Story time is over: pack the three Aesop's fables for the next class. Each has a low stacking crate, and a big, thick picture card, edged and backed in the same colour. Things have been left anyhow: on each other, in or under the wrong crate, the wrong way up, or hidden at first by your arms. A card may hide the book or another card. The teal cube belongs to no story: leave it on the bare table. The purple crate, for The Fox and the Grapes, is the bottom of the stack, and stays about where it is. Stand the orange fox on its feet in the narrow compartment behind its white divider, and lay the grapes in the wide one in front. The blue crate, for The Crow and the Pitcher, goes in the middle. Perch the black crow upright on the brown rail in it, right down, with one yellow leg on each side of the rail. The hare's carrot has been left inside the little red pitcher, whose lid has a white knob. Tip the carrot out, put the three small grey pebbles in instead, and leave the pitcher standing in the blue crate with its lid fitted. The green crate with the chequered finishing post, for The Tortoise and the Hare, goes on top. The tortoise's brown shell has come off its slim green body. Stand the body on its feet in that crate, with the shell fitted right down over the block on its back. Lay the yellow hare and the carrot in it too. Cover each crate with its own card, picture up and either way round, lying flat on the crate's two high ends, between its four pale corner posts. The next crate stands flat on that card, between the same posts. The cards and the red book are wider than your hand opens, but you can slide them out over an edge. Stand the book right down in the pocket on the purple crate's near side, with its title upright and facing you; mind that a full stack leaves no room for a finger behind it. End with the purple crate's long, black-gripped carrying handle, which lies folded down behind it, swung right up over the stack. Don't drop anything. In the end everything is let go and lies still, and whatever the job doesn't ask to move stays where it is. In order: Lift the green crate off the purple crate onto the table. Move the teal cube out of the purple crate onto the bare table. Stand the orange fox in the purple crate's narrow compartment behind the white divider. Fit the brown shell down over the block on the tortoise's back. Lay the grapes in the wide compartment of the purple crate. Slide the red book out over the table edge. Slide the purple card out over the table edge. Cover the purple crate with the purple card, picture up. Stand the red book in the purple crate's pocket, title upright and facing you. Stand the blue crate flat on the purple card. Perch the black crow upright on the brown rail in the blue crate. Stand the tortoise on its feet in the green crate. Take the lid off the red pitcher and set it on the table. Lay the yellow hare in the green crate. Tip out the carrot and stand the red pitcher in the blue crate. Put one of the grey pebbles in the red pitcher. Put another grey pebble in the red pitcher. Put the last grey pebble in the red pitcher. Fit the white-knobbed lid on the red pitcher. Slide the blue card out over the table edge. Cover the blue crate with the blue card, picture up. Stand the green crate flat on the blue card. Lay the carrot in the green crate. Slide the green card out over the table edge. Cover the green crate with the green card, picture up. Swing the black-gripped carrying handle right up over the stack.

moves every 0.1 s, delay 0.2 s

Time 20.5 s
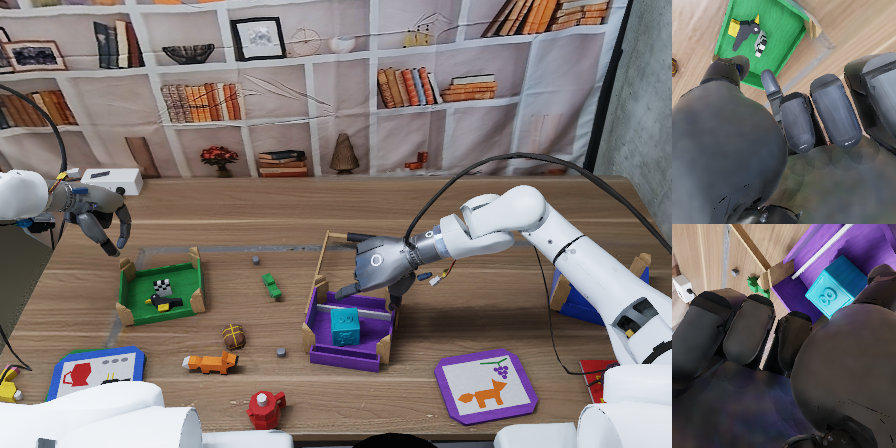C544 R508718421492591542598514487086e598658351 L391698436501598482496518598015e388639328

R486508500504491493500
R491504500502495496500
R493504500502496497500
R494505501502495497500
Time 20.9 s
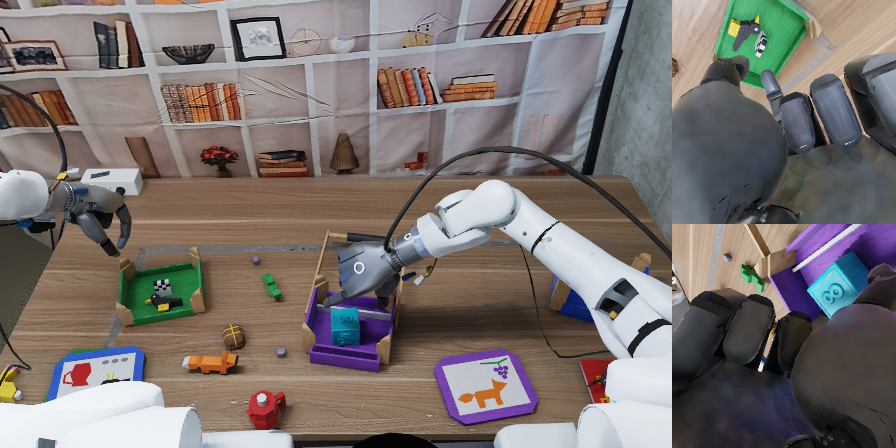C544 R503720421495589546600508497086e595655356 L391698436501598482496518598015e388639328

R492504499502495497500e495491509
R494503500502496497500e496490509
R495504501502496497500
R494504501502496497500
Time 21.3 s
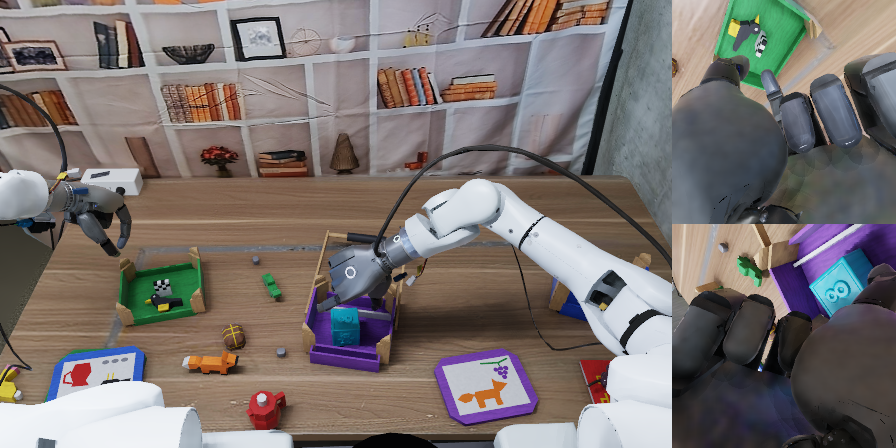C544 R501722421495587549600503504086e592653359 L391698436501598482496518598016e388639328

R494504500502496497500
R497502500
hold
hold
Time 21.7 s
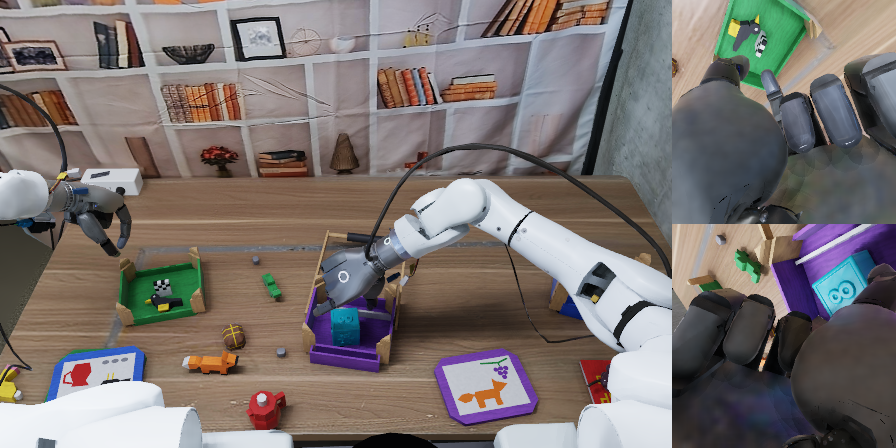C544 R499723421496586551600500508086e590652360 L391698436501598482496518598016e388639328

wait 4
R500503500
R501506499500501500500
R501508499
R501509498
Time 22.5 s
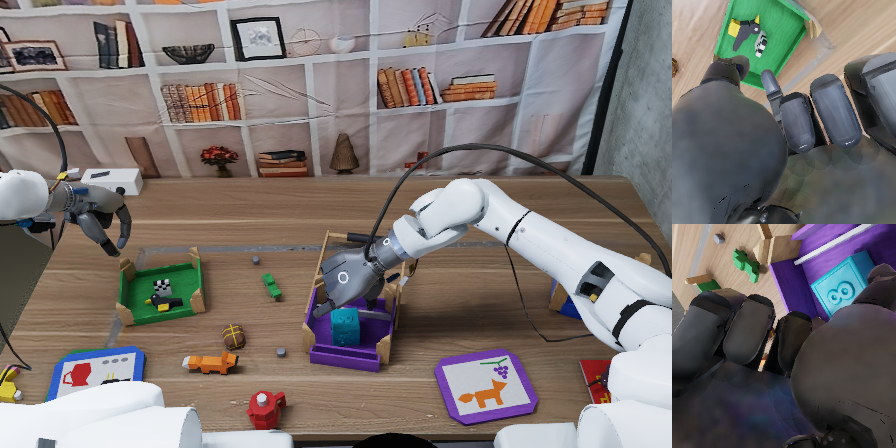C544 R499723422496586551600500508086e590652360 L391698436501598482496518598016e388639328

R501508498499501500500
R501508498
R501509499
R500509499
